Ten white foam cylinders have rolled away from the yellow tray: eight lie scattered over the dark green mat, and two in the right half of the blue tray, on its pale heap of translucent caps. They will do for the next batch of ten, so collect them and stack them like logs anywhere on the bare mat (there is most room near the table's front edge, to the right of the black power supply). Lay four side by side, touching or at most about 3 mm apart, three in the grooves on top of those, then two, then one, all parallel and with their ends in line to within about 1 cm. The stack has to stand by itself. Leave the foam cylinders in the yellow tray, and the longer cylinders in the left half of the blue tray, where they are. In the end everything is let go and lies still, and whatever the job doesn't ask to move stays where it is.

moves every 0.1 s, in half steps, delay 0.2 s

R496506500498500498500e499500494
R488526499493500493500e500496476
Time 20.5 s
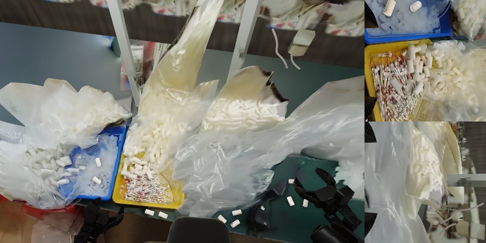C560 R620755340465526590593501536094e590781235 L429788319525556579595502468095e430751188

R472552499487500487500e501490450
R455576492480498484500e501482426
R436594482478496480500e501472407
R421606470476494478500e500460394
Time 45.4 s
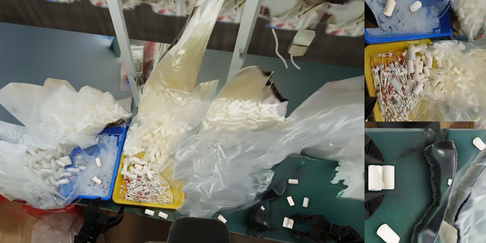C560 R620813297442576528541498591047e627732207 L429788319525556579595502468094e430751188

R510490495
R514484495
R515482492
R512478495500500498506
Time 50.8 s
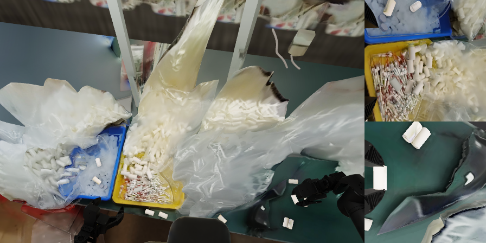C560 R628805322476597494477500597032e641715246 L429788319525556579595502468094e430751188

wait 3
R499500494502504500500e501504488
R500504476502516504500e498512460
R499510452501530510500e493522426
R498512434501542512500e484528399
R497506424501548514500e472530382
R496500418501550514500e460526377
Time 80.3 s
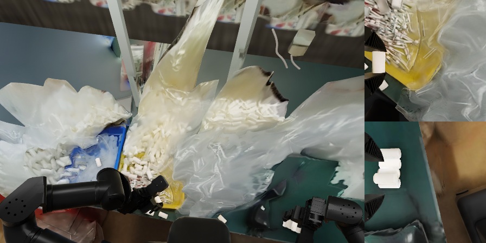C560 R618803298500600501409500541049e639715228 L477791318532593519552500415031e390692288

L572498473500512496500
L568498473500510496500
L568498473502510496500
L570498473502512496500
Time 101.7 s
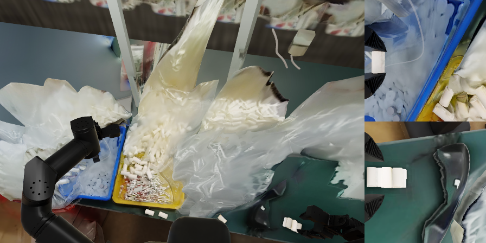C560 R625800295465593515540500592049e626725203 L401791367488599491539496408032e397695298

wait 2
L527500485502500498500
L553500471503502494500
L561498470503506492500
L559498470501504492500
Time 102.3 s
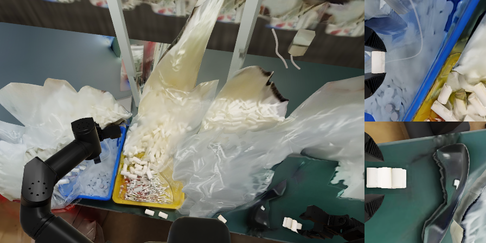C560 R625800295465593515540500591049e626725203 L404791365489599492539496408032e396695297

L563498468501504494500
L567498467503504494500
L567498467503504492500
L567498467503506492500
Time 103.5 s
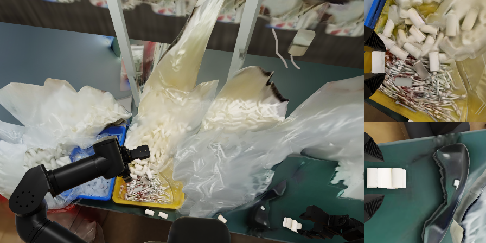C560 R625800295465593515540500591049e626725203 L443791344505600497532496405032e393698294

L567500465503504492500
L567500465503506492500
L565500465501506494500e518490518
L565500465501504494500e522486522
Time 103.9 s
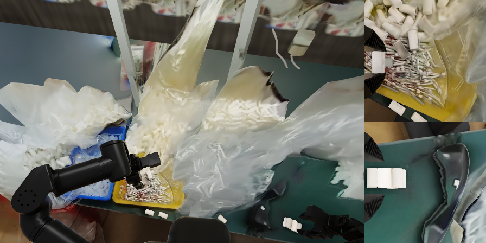C560 R625800295465593515541500591049e626725203 L456791337511599499529495405032e394699296

L563500468503504494500
L563500466503504492500
L567500465503506492500
L565500465501506492500
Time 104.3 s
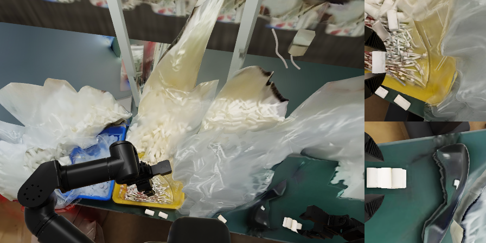C560 R625800295465593515541500591049e626725203 L469791330516599500527496404032e398698300

L567500463501504492500
L565500463503504494500
L565502463503506494500
L567502463501504492500
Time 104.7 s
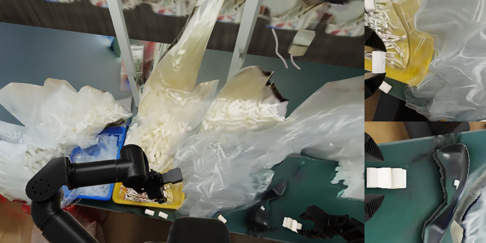C560 R625800295465593515541500591049e626725203 L482791323521598501524496403032e402698305

L567500463501504492500
L565500463501504492500e539492526
L565500463501504492500e541492526
L563502466503504494500
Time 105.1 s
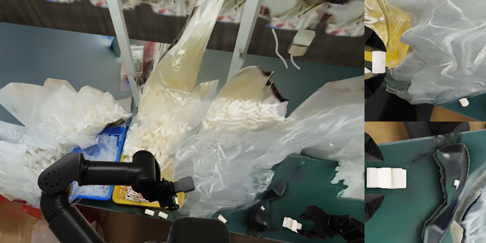C560 R625800295465593515541500591049e626725203 L498790315528596502521496402032e410698311

L563502466503506494500
L565504465501506494500
L569502469501504492500
L570502473501504492500
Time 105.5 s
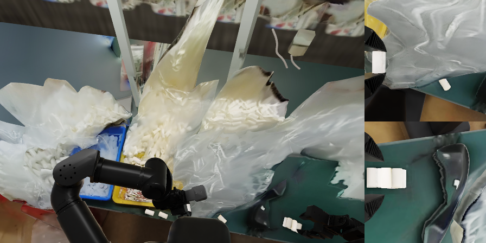C560 R625800295465593515541500591049e626725203 L510791308532595503518497402032e419698316

L570504479501504492500
L575506483501502492500
L573506483501502492500
L573506485503504494500
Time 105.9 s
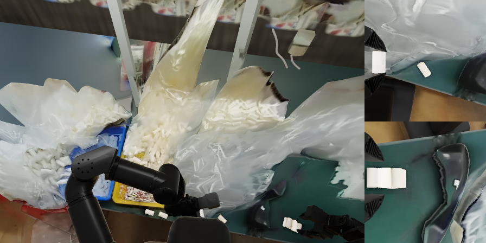C560 R625800295465593515541500591049e626725203 L523791304537593503515497401032e428700320

L575506489503504494500
L575504489501502492500
L573506489501502492500
L575508489503502492500
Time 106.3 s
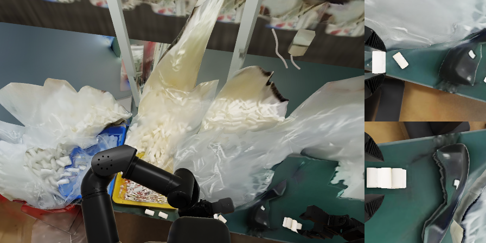C560 R625800295465593515541500591049e626725203 L537792301541591504513498401032e441703323

L575508489503502492500
L569522489501502492500e550548501
L566534494501502492500e544562500
L561540488501502492500
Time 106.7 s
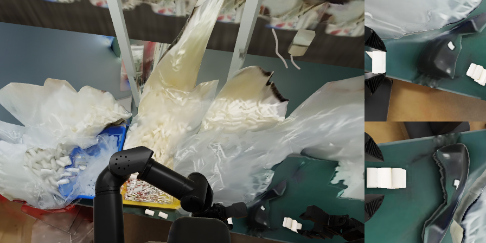C560 R625800295465593515541500591049e626725203 L552794299547588505511500401032e452708324

L549550491501502494500
L536564494500502496500
L526562497500502496500e513570489
L516548496e503568488
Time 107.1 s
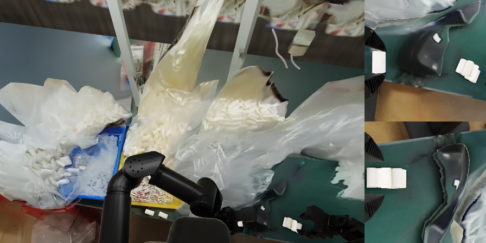C560 R625800295465593515541500591049e626725203 L563803297552586505509501400032e460718324

L509538493
L508524499
L504514500
L504506500500500500518e497530492
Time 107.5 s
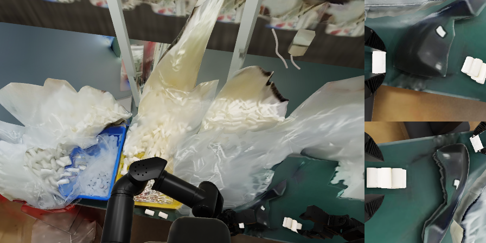C560 R625800295465593515541500591049e626725203 L566812297553585505508501400032e461729322

L504502500500500500518e495534490
L506500499498498498514
L504498502500498500505
L498484502
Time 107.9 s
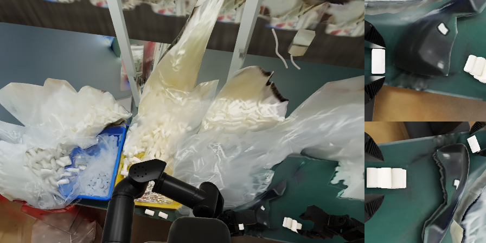C560 R625800295465593515541500591049e626725203 L566813297553585504507501400046e461733321

L498466500e490502501
L492432503500490498507e484496504
L486408499498480500507
L494436501500488500505
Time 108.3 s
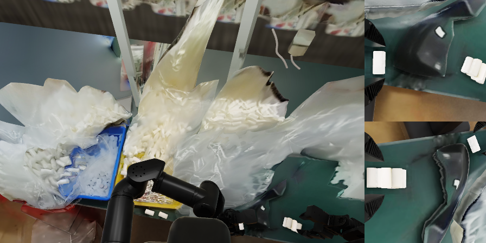C560 R625800295465593515541500591049e626725203 L565806297552585506511500401050e460732321

L504476502
hold
hold
L473468507498488500500
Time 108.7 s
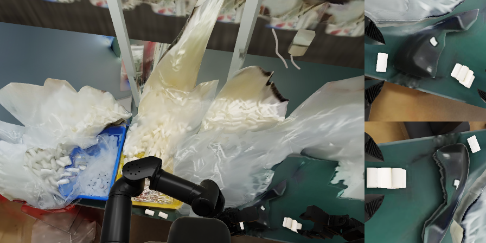C560 R625800295465593515541500591049e626725203 L564798297551585509516500401055e457729322

L445434513496476502500
L438440522498476500500
L438466522500480500500
L437484518498482500500
L439486518498482500500
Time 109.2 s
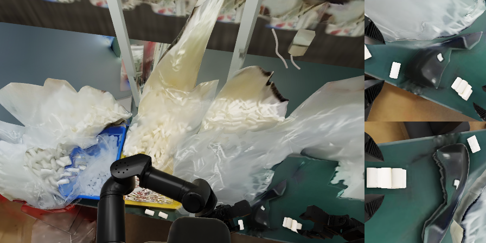C560 R625800295465593515541500591049e626725203 L553789300548586514530499405055e449727323

L436492520498480502500
L435494518498480502500
L435494518498480500500
L434494521498480500500
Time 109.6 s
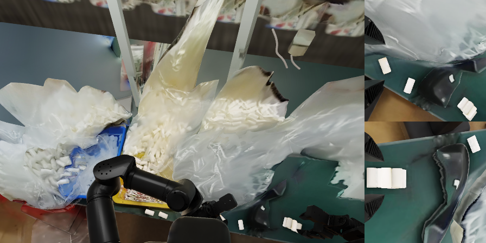C560 R625800295465593515541500591049e626725203 L538787305544587521545499411055e434727320

L436494520498482502500e438482480
L433496517498480502500e438478478
L429496515498480502500
L431498511498482502500
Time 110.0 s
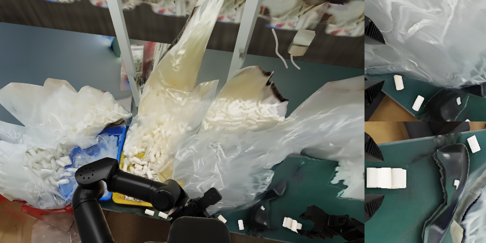C560 R625800295465593515541500591049e626725203 L526786309540588525556498417055e422726317

L432500507500480502500
L430502499498480502500
L431504493496482502500e442484458
L431504491498480502500e441482454
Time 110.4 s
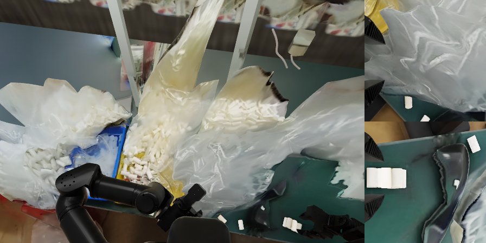C560 R625800295465593515541500591049e626725203 L512786311535589530567498426055e409724310

L430506487498480502500
L432508483498482502500
L434512482498480502500
L434516480498480502500
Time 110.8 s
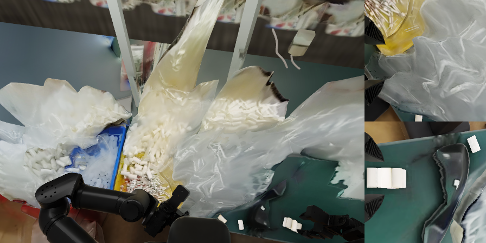C560 R625800295465593515541500591049e626725203 L498787310529590533577499436055e397722299

L436518478496482502500
L446534481496482502500
L460544486498482502500
L470546483496484500500
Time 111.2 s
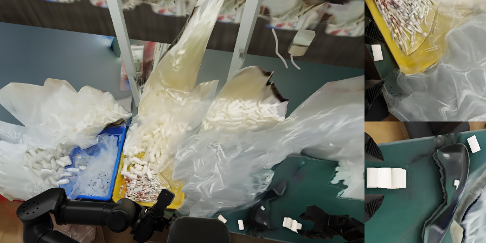C560 R625800295465593515541500591049e626725203 L483791307522590537586500449055e387722285

L475536486496488500500
L487522489496494500500
L495520494496494500500
L498522500498492500500
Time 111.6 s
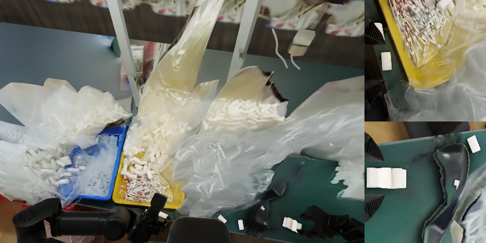C560 R625800295465593515541500591049e626725203 L478798304519591537590500456055e384725279

L498524498498494502500
L498520498498496502500
L498516500
L498514500500496500500
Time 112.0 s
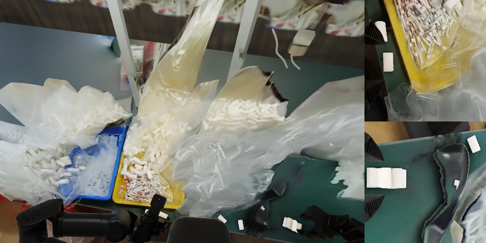C560 R625800295465593515541500591049e626725203 L478801304517591537591500459055e384726279

L500514498
L500514498498496500500
L498514500e505502512
L498510500
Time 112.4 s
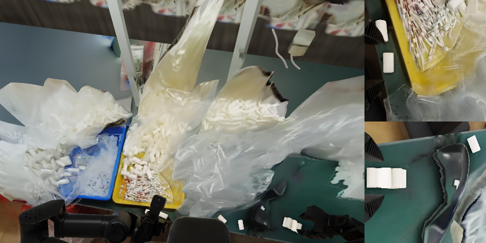C560 R625800295465593515541500591049e626725203 L478803304516591538592500461055e385728279

hold
hold
hold
hold
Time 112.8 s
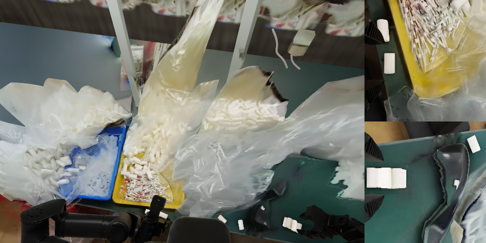C560 R625800295465593515541500591049e627725204 L478805304516592537593500462055e385728280

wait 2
R475502512500494500500e507500509
R409504537502478502500e526496538
R328502553502456502500e545490572
R274500532502442504500e554486597
R268494493501440506500e548482602
R307492459498450504500e535484591
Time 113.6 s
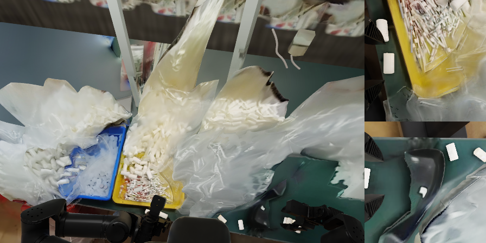C560 R602801302463592509522500598049e632724212 L478805304516591537593500462055e385728280

R377492458498466504500e520488560
R448496477500486502500e507494525
R489500495
R500502498
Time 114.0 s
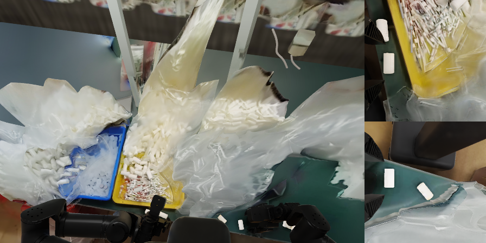C560 R570799297459591497493500600049e638721228 L478805304516591537593500462055e385728280

hold
hold
hold
R502508504 L504508504500498500492
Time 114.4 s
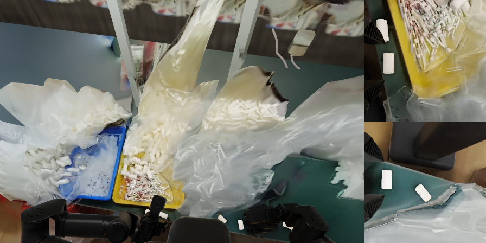C560 R569799296459591497492500600049e639721228 L478805304516591537593500462055e385728281

R504518504 L507514507500498502492
R504524500 L505520506500498502493
R502524498 L503520506
R502524498498502500500 L502522504
R500524500 L505522506
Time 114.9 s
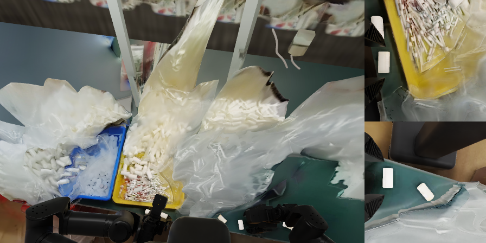C560 R570803297459591498493499600049e639721229 L479808306515591538593500463047e387730283

R498524498 L503522506
R494524499 L502520504
R492524497500502500500 L502516504
R492522497 L502514502
